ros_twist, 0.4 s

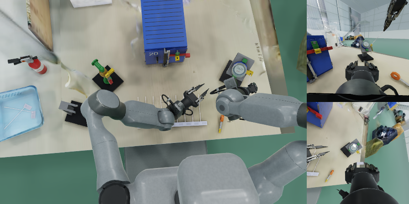R 396 -355 247, 35 -51 -79, 18 -79 59, 37. L 452 -195 79, 57 -78 -28, -81 -59 0, 32. Camera 109 85 1492, 20 -1 -98, -8 -100 0

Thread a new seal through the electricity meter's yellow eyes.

right_twist: {linear: {x: 0.006, y: -0.003, z: -0.007}, angular: {x: 0.00, y: 0.00, z: 0.00}}
right_gripper: {position: 0.030}
left_twist: {linear: {x: 0.000, y: 0.000, z: 0.000}, angular: {x: 0.00, y: 0.00, z: 0.00}}
left_gripper: {position: 0.033}
